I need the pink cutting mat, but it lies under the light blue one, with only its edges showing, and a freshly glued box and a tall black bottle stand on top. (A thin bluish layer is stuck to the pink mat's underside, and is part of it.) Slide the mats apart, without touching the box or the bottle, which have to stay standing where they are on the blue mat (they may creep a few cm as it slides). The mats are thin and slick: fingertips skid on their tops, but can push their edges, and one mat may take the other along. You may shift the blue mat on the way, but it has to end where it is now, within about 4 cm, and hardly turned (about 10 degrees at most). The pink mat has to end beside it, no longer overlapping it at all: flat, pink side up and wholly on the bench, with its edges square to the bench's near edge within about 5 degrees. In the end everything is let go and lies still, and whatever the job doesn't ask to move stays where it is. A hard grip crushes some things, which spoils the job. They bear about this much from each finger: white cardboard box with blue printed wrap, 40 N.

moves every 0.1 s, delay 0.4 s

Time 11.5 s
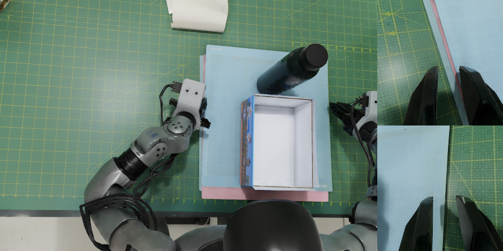C579 R626707291474570566595529506021e617659224 L538707293542566562591473468020e484678236

hold
R500501500 L501501500
R499502501 L503502500
R499503501 L504503501
R499505500 L503504501
R499505499 L501503501
R499505499 L501504501
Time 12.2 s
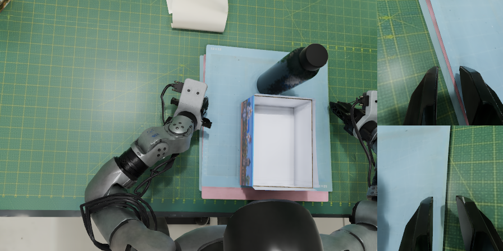C579 R626707291474570566596529506021e617659224 L539706293543565562590473467020e485678236

R499506499 L501505501
R499508499 L501506500
R500507498 L500505500
R500507499 L500506500
R500506499 L499507500
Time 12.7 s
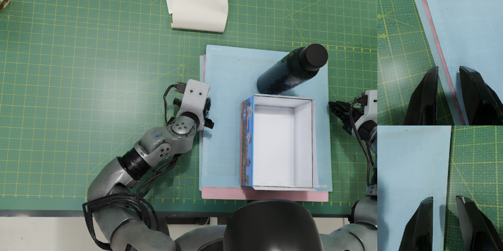C579 R626708292474570567596529507021e617660224 L541708293543565562590473467020e486679236

R500508499 L499508499
R500507499 L499507499
R499507499 L499507499
R499507500 L499508500
R499507500 L499508499
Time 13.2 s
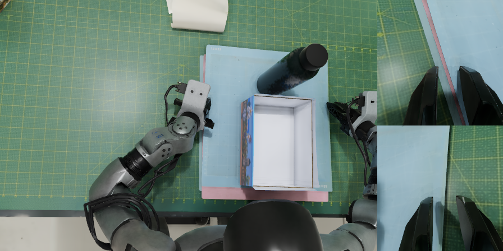C579 R626710292475570567596528506021e616661225 L541709293543565563590473467020e486679236

R499508499 L499509499
R500500500500500500500 L500500500500500500500
R500500500 L500500500
hold
hold
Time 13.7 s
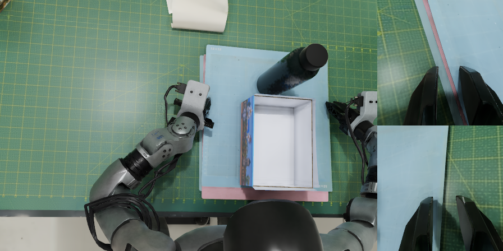C579 R626711292475569567596528507021e615661225 L541710294543564564590472467020e487680236

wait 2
R499505499 L500502499
R499507498 L500503498
R499509498 L500504498
R499510497 L500504498
R497510496 L501504498
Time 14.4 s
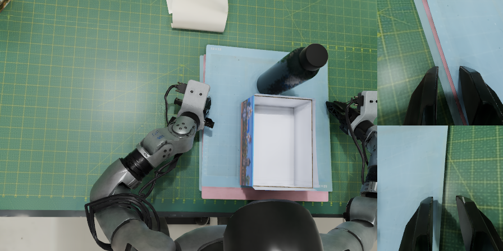C579 R626711292475569567596528507021e615661226 L541710294543564564590473466020e487680236

R495509494 L503504498
R492509494 L503504498
R491509494497500501500 L503505498
R490509494497500502500 L502505498
R490509494497500503500 L503504498
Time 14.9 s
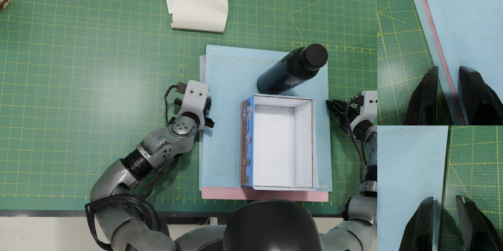C579 R626711293475568569596527508021e615662226 L542710294543563564590472467020e487680236

R489509493497500503500 L503504498
R489509493497500503500 L503504498
R489509493497500503500 L504504498
R489509494497501503500 L504504498
R489509494497501503500 L505505498
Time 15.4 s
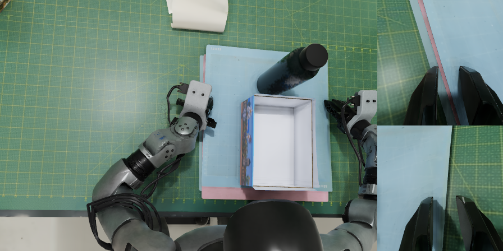C579 R625711294477568569597525508021e615662224 L543710294543563564590472467020e488680236

R490508494497500503500 L505505497
R491509493497500503500 L505504497
R491509493497499504500 L505504496
R491508493496499504500 L505504496
R491509493496499504500 L504504496
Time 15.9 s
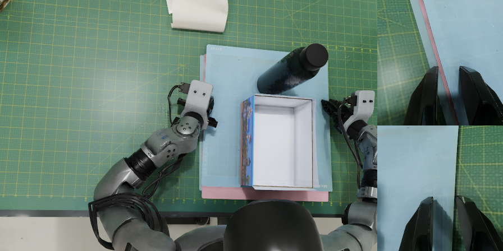C579 R623711294478568570597524508021e615663223 L543710295542563565591473468020e489680236

R491509493496499504500 L504504496
R491508493497499504500 L505504496
R491509493497499504500 L504504496
R491508494497499504500 L504504496
R491509494496499504500 L504504496
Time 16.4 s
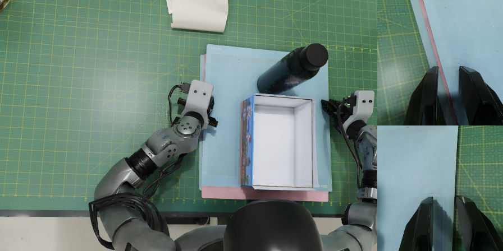C579 R623711294478568570597524507021e615663223 L543710295542563565591473468020e489680236

R492509493496499504500 L505504496
R486510493496499504500 L500505496499501500492
R481510493497498504500 L496505495498501500492
R480510493497498505500 L496504495498501499494
R477510493496497506500 L495504495
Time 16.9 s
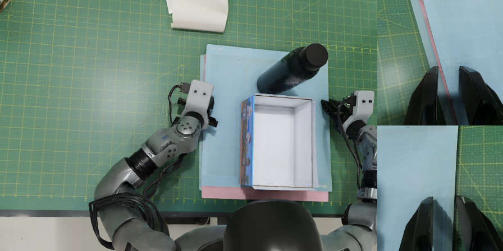C579 R623711294478568570597524507021e615663223 L543710295541563565591473468020e489680236

R475510493496497507500 L492505496498500500500
R473510492496496507500 L491505496
R472510492496496507500 L490504496498499501500
R472510492496496507500 L490505496497499502500
R473510492496496508500 L490505496497499501500
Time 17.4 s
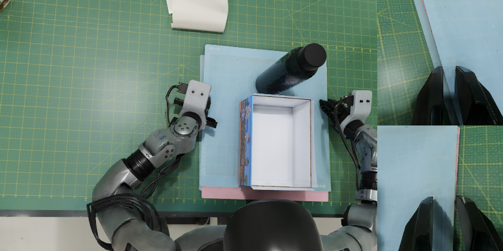C579 R622711294480569570597522506021e615664222 L542710294542563565591473468013e488680235

R474510491496496508500 L492505496
R475510491496496508500 L492504497
R475510491496496507500 L493505497
R475510491496496508500 L493505496498500501500
R475510491496496508500 L493505496
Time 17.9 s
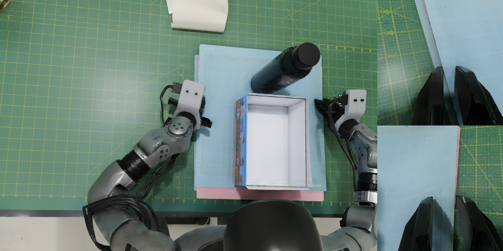C579 R618711294480569570597521507022e615665221 L538710294541564565591473469012e486680235

R475510491496496508500 L492505496
R477510491496496507500 L494504496498499501500
R477510491496496507500 L494504497
R477510491496496507500 L494505496
R476510491495496508500 L493505496
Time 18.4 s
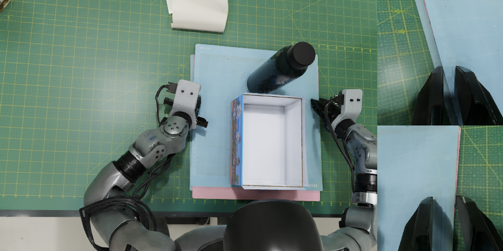C579 R616711294479568570597522508022e615665220 L536710294540564565591473470012e484679234

R475510491495496508500 L493505497497500501500
R475510490495496508500 L493505497497500501500
R476509491496496507500 L493505497497499501500
R477509491496496508500 L495505497
R479510491496496508500 L497505497
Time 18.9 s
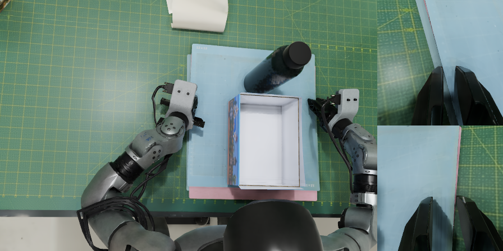C579 R614711294478568570597522509022e615666220 L534710294539565565592474471012e483679233

R480510491496497508500 L498505497
R480510491496497508500 L498505497
R480510490496497508500 L498505497
R481510491496496507500 L498504497
R481510491496496507500 L498504497
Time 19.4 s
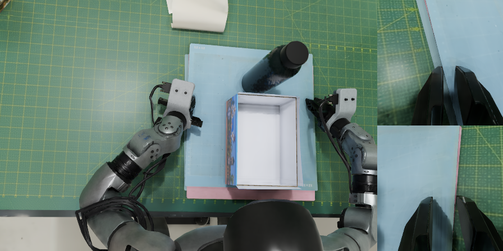C579 R612711294478569569597522509022e614666220 L532710294539566565592474471012e482678233

R481510490495496507500 L498504497
R481509491496496507500 L499503498
R481509491496496507500 L499502498
R475510491496496507500 L493503498
R469511490496495507500 L488504498
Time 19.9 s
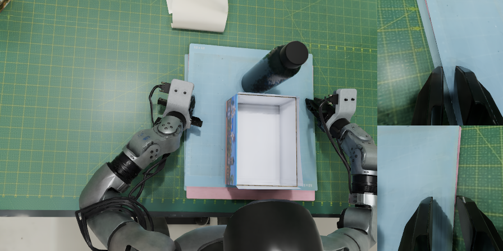C579 R612711294478568570597522509022e614666220 L532710294539565565592473472012e482678233

R471510490496495507500 L489504498
R469510489496495508500 L487504498499498502500
R466509489496494508500 L484504498499497502500
R468509489496494508500 L485503498499498502500
R467509488495494508500 L485503498498498502500
